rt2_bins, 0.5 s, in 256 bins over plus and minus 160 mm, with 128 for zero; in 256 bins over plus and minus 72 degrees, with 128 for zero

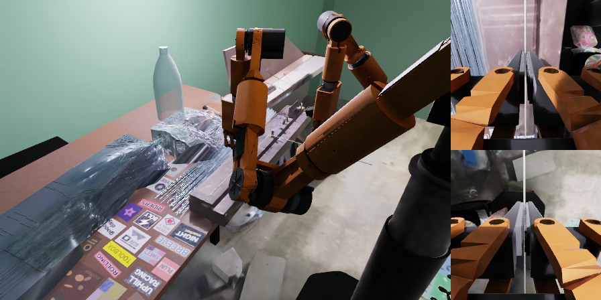R 307 -14 88, -1 -6 -100, 5 -100 6, 2. L 452 191 80, 1 -3 -100, -100 -7 -1, 2. Camera 96 718 550, 50 -66 -56, -80 -61 0

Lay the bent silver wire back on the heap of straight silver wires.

0 181 134 134 129 128 132 255 174 138 131 128 129 133 255
